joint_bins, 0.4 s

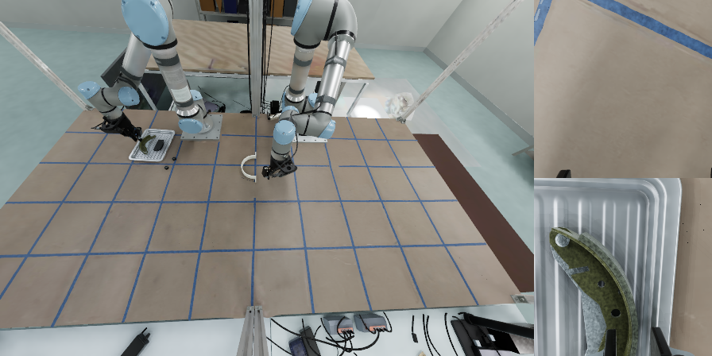R joints 7 -92 138 -135 -89 -82, 172 -708 59, 0 1 -100, -2 -100 -1, 26. L joints -106 -101 -115 -54 90 -42, 445 106 104, 1 0 -100, 43 -90 0, 88. Camera 866 9 805, -50 7 -86, 3 100 6

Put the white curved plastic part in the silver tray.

128 128 128 128 128 128 73 164 142 122 119 128 130 254
